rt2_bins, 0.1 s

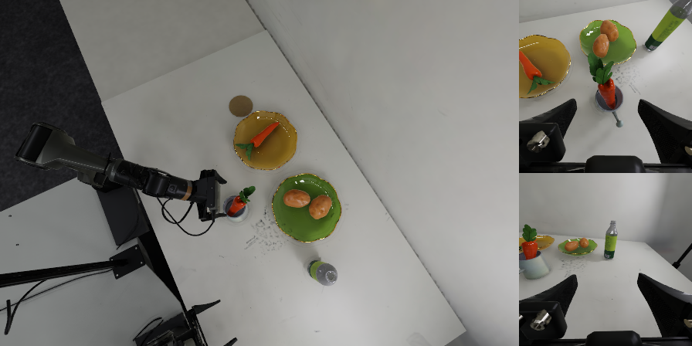R 181 -299 165, 97 -2 -24, 0 -99 11, 100. L 329 14 172, 53 -33 -78, -43 -90 10, 99. Camera 370 -158 955, 12 23 -96, 88 -47 0

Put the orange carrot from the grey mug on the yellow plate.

0 128 128 128 128 128 128 0 130 126 125 126 129 129 0
